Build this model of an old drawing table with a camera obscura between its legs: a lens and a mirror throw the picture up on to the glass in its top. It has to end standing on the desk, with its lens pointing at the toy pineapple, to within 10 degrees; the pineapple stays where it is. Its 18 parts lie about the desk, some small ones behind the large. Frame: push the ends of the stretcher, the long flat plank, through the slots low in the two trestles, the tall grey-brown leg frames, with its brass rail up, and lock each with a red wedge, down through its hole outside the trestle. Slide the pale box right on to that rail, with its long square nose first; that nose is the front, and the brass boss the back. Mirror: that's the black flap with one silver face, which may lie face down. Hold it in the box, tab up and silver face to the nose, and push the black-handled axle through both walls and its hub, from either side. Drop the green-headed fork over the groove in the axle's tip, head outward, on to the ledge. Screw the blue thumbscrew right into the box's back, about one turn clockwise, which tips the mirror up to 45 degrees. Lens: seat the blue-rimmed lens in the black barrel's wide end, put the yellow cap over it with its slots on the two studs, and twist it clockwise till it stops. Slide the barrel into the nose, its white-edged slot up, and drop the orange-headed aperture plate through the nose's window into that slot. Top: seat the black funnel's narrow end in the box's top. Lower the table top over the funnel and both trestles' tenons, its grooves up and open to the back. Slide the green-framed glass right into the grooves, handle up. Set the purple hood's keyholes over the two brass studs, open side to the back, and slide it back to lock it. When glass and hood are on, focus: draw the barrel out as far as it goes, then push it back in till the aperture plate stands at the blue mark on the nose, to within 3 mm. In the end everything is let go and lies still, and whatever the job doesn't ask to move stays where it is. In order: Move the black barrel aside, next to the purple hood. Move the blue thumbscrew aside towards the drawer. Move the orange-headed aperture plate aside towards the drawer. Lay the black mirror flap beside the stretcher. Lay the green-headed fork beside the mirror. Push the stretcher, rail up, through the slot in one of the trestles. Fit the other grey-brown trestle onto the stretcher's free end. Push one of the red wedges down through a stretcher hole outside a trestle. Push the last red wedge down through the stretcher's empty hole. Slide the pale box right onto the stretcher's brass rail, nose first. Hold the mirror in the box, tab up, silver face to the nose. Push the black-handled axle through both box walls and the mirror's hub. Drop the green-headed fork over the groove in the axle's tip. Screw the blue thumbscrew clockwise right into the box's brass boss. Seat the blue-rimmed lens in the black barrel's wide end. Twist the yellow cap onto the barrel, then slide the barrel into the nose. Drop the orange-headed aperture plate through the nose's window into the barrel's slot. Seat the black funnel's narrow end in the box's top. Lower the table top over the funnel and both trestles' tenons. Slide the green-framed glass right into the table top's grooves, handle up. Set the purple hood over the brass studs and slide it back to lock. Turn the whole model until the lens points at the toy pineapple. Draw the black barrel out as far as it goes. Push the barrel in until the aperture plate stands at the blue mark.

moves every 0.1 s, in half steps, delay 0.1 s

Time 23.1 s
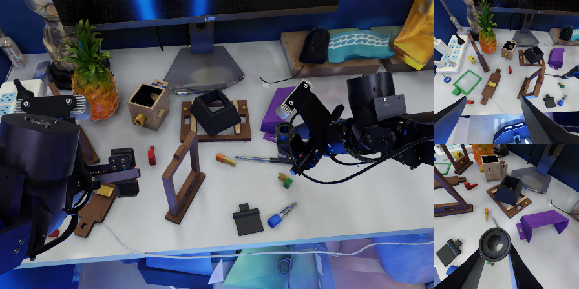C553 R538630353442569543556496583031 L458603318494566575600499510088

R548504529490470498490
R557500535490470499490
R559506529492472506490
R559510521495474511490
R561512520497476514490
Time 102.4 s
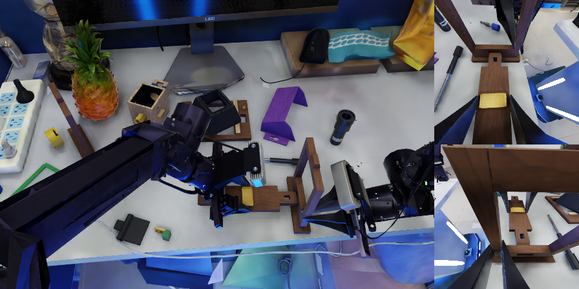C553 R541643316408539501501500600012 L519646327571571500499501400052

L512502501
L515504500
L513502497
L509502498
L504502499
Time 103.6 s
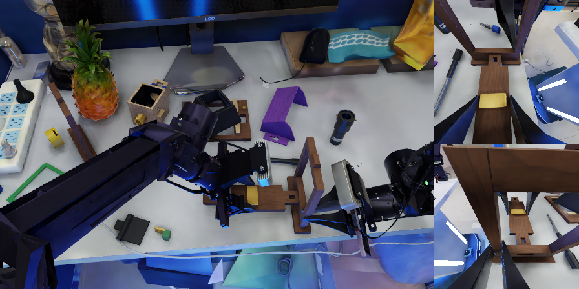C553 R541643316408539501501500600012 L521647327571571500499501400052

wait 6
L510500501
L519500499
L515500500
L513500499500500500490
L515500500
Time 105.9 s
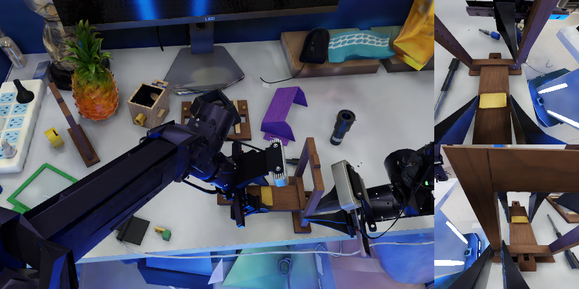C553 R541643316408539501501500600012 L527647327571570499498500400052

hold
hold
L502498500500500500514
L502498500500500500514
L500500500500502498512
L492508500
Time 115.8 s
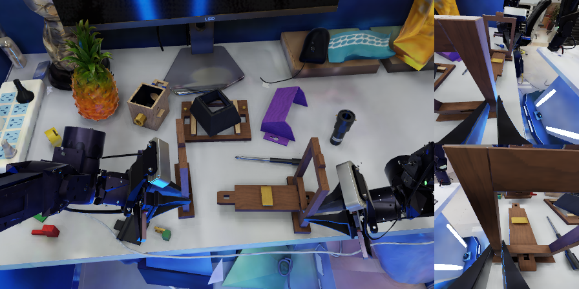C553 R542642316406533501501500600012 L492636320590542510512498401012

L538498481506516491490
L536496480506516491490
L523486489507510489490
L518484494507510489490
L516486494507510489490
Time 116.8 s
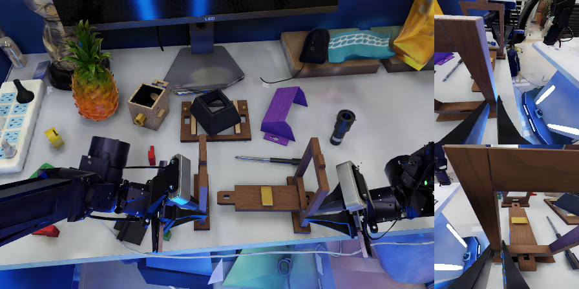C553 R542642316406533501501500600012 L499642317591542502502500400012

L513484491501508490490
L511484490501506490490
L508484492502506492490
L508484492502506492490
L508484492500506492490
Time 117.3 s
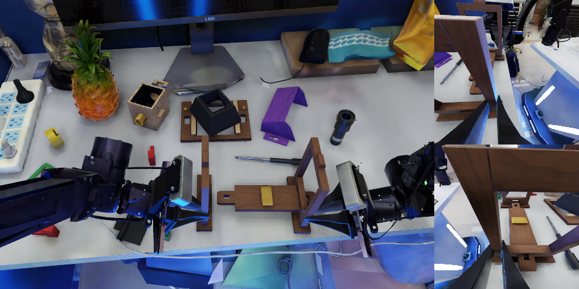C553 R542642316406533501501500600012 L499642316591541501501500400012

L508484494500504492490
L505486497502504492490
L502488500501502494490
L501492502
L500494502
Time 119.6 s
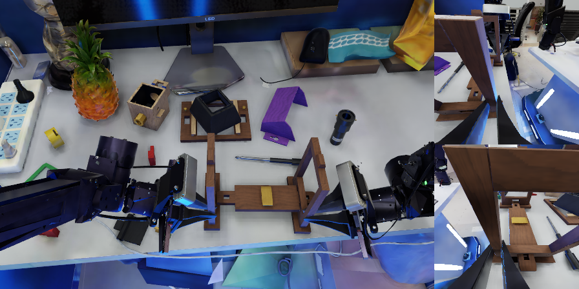C553 R542642316406533501501500600012 L502639316593537499498501400012

L500512498
L500510498
L500508498
L500506498
L500504500
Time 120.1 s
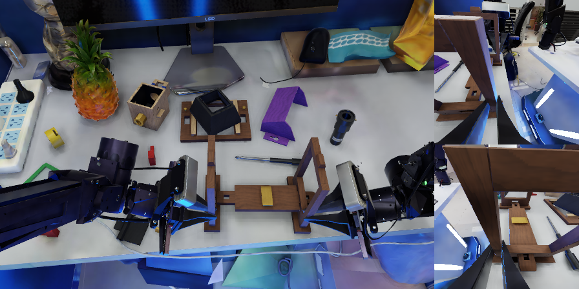C553 R542642316406533501501500600012 L502640315593537498498500400012

hold
hold
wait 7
L500502500
hold
hold
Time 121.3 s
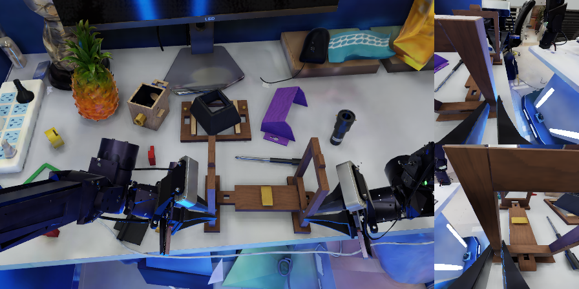C553 R542642316406533501501500600012 L502641316593538499498500400012

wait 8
L504500501
L508500500
L510500501
L512498501
L512498501
L512498503
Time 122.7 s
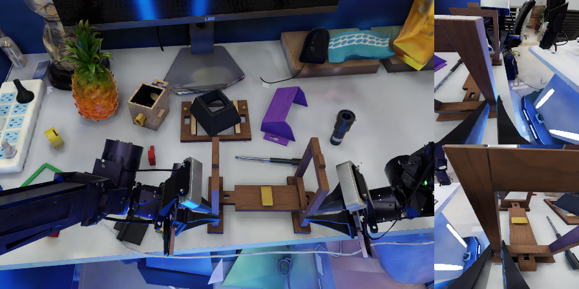C553 R542642316406533501501500600012 L504641315592538498498500400012

L508498502
L504498501
hold
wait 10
L508500502
L515500500
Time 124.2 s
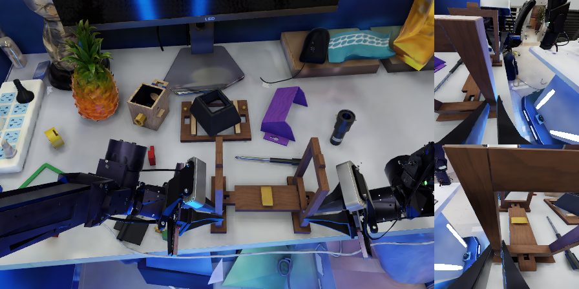C553 R542642316406533501501500600012 L506641315592538499499500400012

L519500499
R498500500 L519500499
R498502500499500496490 L514502502
L512502501
R498502500500500492490 L512502501
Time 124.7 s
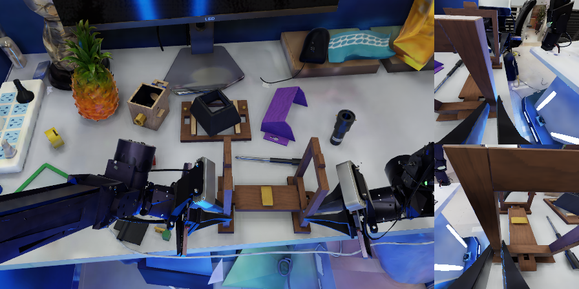C553 R541642316406534501502501600012 L509641316592538499499500400012

R499506498500500492490 L515502500
R498506500500498492490 L515502500
R498506500500498492490 L512502501
R500506500500498492490 L508502500
R500504498501500494490 L506500500
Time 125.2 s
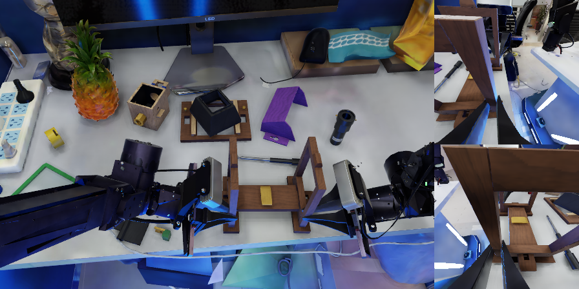C553 R541642317407537502502500600012 L512642316592538499499500400012

R499504498 L505500497
R499504498 L505500497
L505500497
L505500497
L503500497
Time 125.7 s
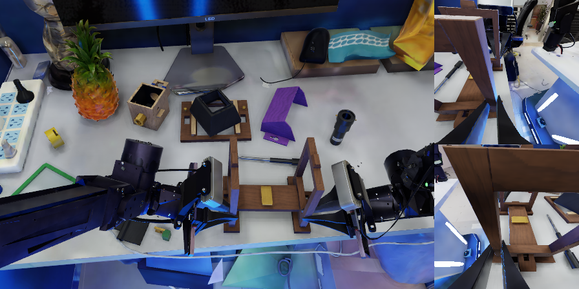C553 R541643316408538502502500600012 L512642316592538499499500400012

L503500497
L503498497
hold
L503500497
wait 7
R500500500500498500516 L502498499500502498516
R500500500500498500516 L502498499500502498516
R502502500498500500513 L500500500500502500513
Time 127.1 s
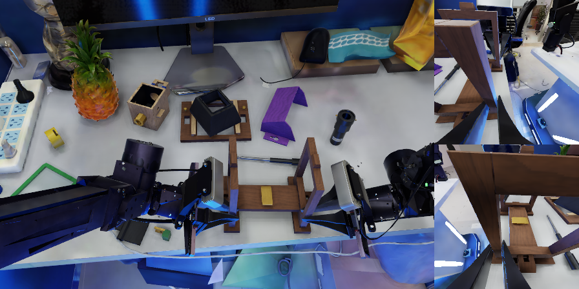C553 R540641316407536501500499600025 L515640314594535496495502400025

R508510500497502495500 L481514512497494505500
R508510500497502495500 L481514512497492505500
R506510500 L488514507497494505500
R504508499 L495510503
R530494497 L472496503
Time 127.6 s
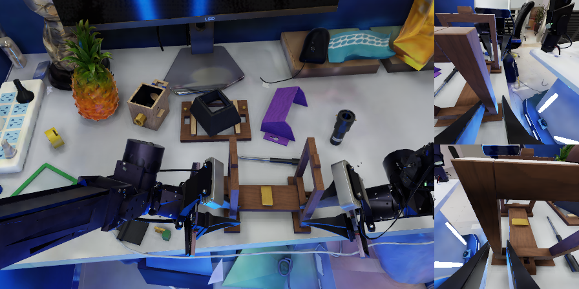C553 R541642317407538501501500600027 L512641315593537498497500400027

R556480498 L448484503
R555476495 L449478499
R525486490 L462480496488494505500
R504496491 L476488490477490511500
R499500496 L475496494469482517500
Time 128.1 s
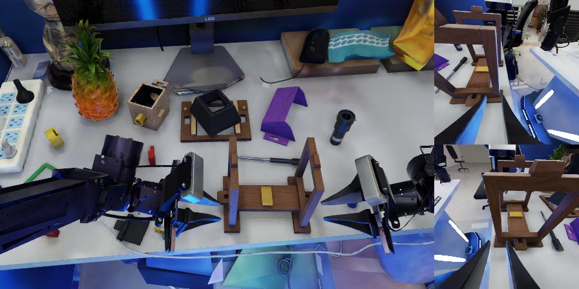C553 R549639317408538502502500600027 L503639315591541499502493400027

L473500501468478519500
L475500502468476519500
L475498500466474518500
L473498499468474519500
L473498501468474521500
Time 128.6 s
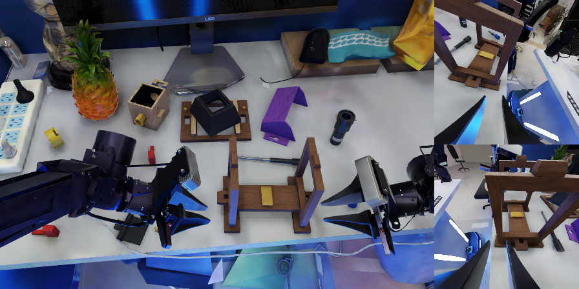C553 R549639316408538502502500600027 L498640315584554502522471407027

L473500501470472521500
L473500499470472519500
L473500499470472519500
L473500499470470519500
L471498501472470520500
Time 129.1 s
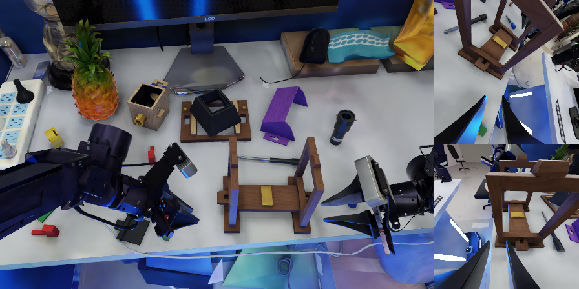C553 R549639316408538502502500600027 L492641315573568504545456423027

L471498501472468520500
L471498499474468520500
L471500499474468522500
L471500499476468523500
L472500497476468521500
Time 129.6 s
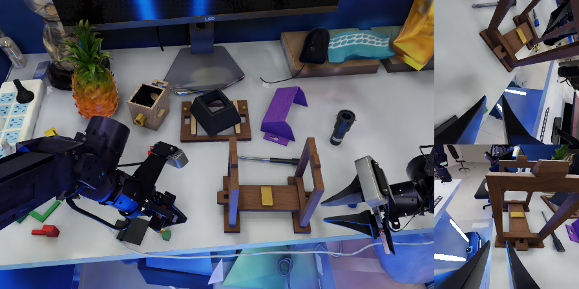C553 R549639316408538502502500600027 L486642315560580505569452446027

L472502495476466521500
L474500497478466521500
L472500497480466524500
L472500497480466524500
L470504496480464524500
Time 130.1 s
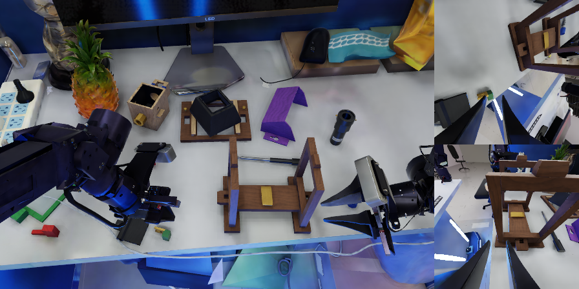C553 R549639316408538502502500600027 L480642315545589505587458473027

L470506495481462524500
L468508494481462526500
L470506495483464527500
L468506494485464527500
L467506494487462528500
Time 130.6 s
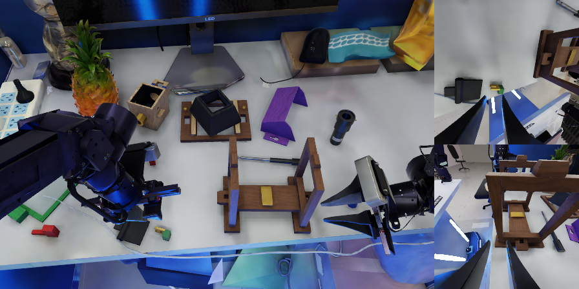C553 R549639316408538502502500600027 L474643315526596503596474503027

L466506495489462528500
L466506495489462528500
L466504495491462529500
L465504493493462529500
L465504493495462530500
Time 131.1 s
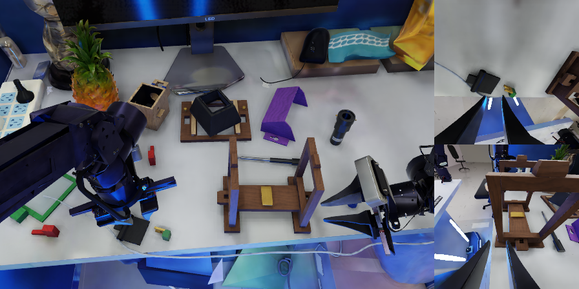C553 R549639316408538502502500600027 L467644315506600500595494532027

L464504495496462530500
L462504495498462531500
L462502495498464531500
L462502495500464533500
L461502492502464533500
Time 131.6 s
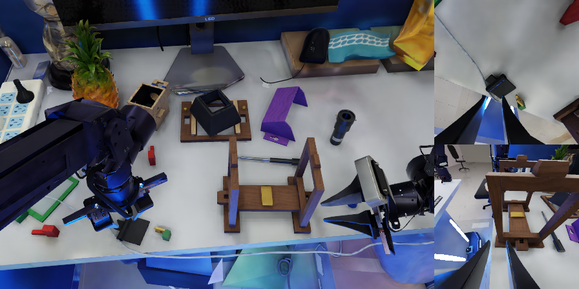C553 R549639316408538502502500600027 L461645315486599498582513556027

L459500492506464534500
L460500494508466535500
L462498496508468533500
L466498495507474529500
L468498496508478525500
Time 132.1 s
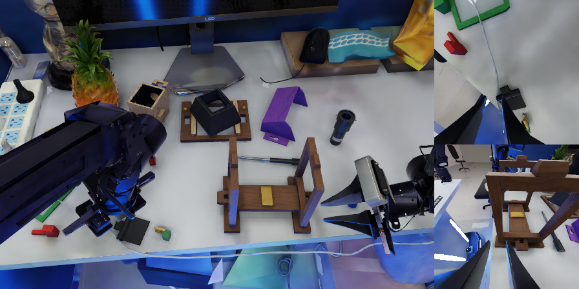C553 R549639316408538502502500600027 L454646314466594496561525575027

L478496497506486518500
L480496497506488518500
L479498495505488520500
L474498496507486520500
L474496496507486520500
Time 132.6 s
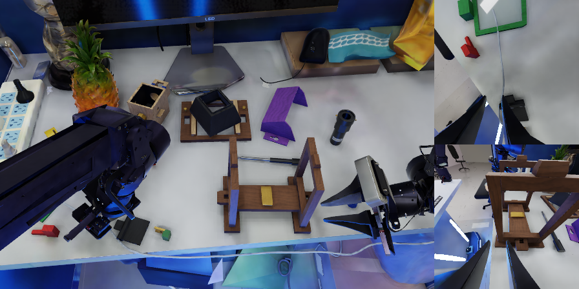C553 R549639316408538501502500600027 L451646314457590497550527583027

L480496497504492516500
L486496497501496511500
L490494498500500508500
L493494496500500508500
L491494496500502508500
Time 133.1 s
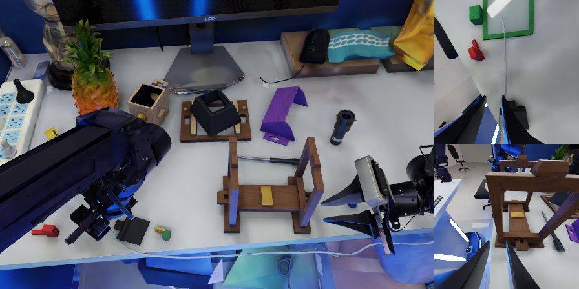C553 R549639316408538501502500600027 L449646314453588497545527585027

L492496498500502506500
L492496498
L496496499
L496496499
hold
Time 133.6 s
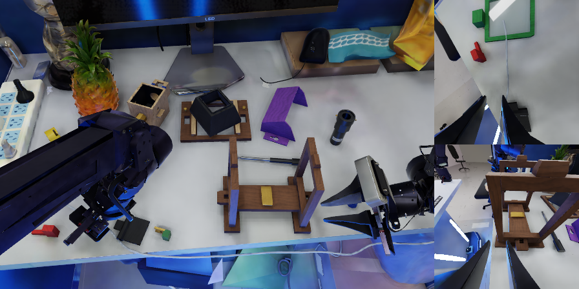C553 R549639316408538501502500600027 L448646314451587497545528585027

hold
hold
hold
L488502499505490512500
L475502500513480522500
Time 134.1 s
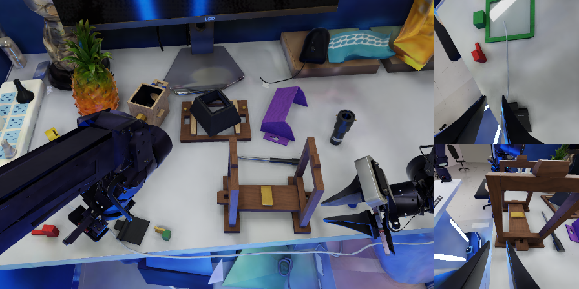C553 R549639316408538501502500600027 L447646314449586497543528586027

L468504498519474530500
L468506498521474530500
L468508498523476531500
L468508498526478529500
L469506498526482527500
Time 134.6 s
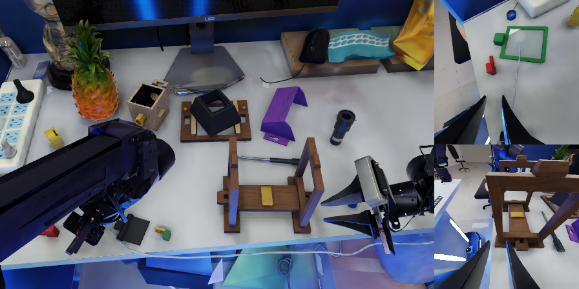C553 R549639316408538501502500600027 L439646313430571500519519596027

L473506499525486525500
L479506501522488520500
L489506501514492512500
L491506502512494509500
L487506501514494512500
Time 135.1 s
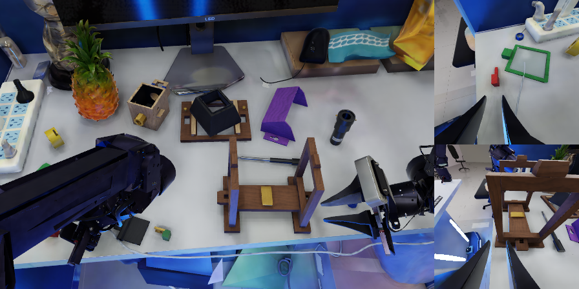C553 R549639316408538501502500600027 L435646313422563503511508599027

L484506500515494514500
L484506500515494514500
L490506499512496511500
L496506501507498506500
L500506500
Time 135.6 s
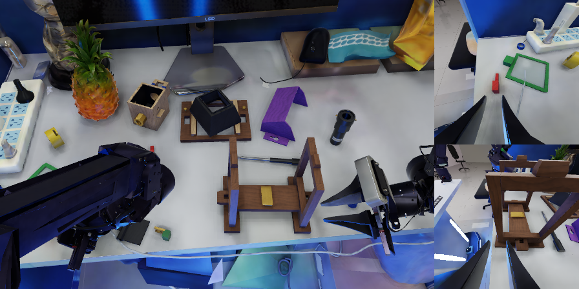C553 R549639316408538501502500600027 L432646313417556506507500600027

L500506500
L500506500
L500506500
L500504500
hold
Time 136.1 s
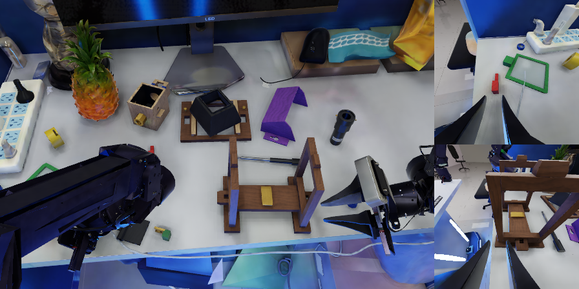C553 R549639316408538501502500600027 L432646313417555506507499600027

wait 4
L489508501
L481514501
L477516502
L480510505
L484506504
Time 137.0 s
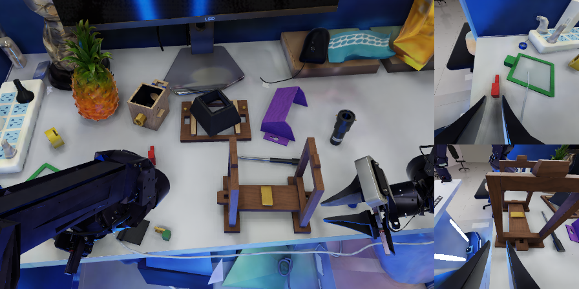C553 R549639316408538501502500600027 L429650313417555506507500600027

L489502503
L489502503
L488500505
L484502504
L487500503
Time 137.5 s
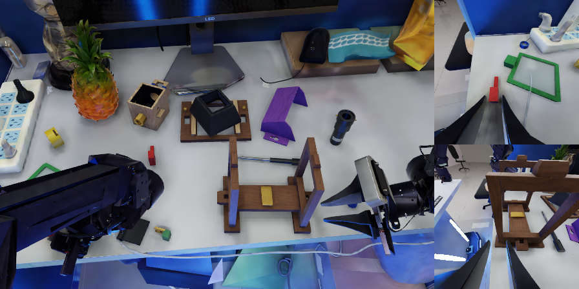C553 R549639316408538501502500600027 L426652313417555506507500600027

L493496504500500498473
L497494503500500500473
L497494503500500500486
L498494501500500500489
L498494501500500500489
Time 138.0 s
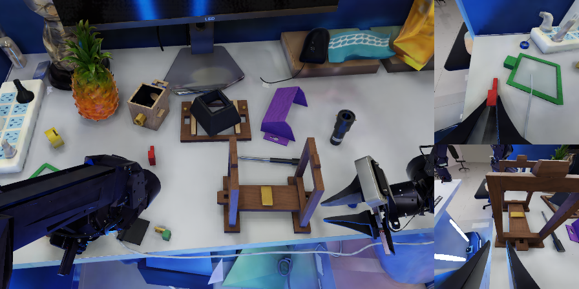C553 R549639316408538501502500600027 L425652314417555506507500600012

L498494501500500500489
L498494501
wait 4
L504478501501498496490
L508456500501498494490
L528456503501494480490
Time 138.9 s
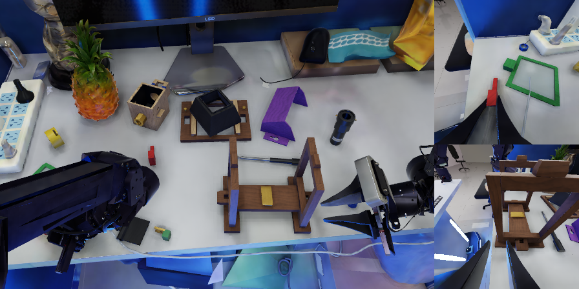C553 R549639316408538501502500600027 L425647314417556506507499600012

L549472502501490465490
L567484503501488455490
L575486505499488454490
L581488506500490452490
L583490505498492452490
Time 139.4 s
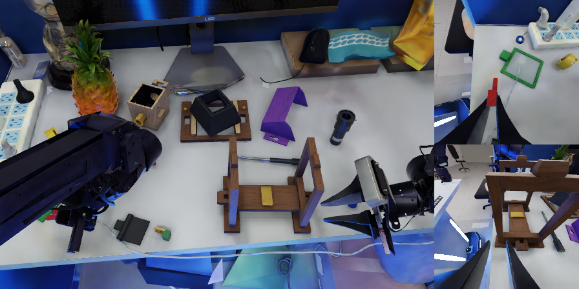C553 R549639316408538501502500600027 L440639318440580503498495600012

L556500498498494468490
L558500500497494470490
L571496506499494465490
L563498506500496469490
L565504502498498468490
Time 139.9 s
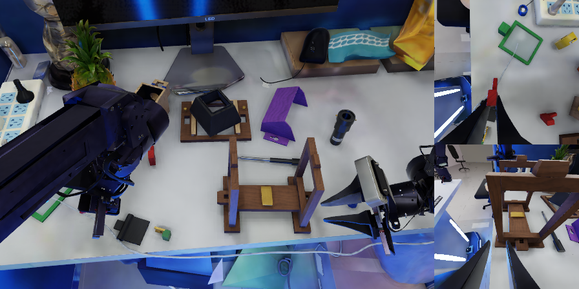C553 R549639316408538501502500600027 L452636320458591503494495600012

L575502505497498464490
L564502506498498468490
L569502505496498466490
L576502509497498462490
L566504507498500468490
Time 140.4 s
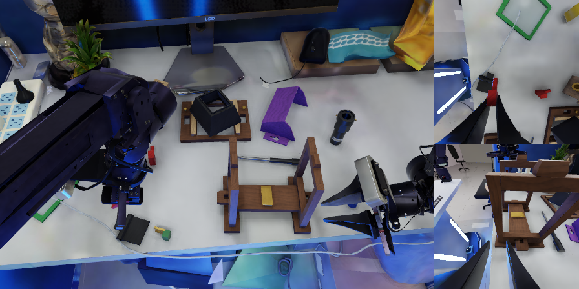C553 R549639316408538501502500600027 L465635322480598502492496600012

L573504506498502467490
L582504511498502460490
L570502510498502467490
L572502508499502465490
L582502511500504459490
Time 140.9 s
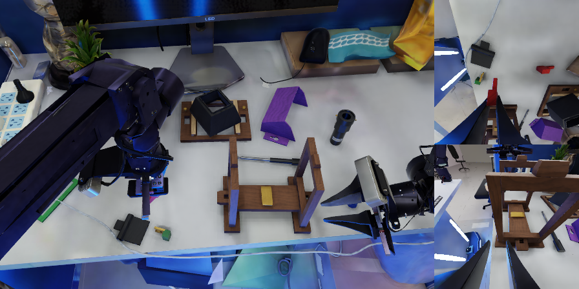C553 R549639316408538501502500600027 L478634324502600502492498600012

L568504509500504467490
L569504511501506465490
L571504512500506461490
L564504510498504467490
L556504508500506469490
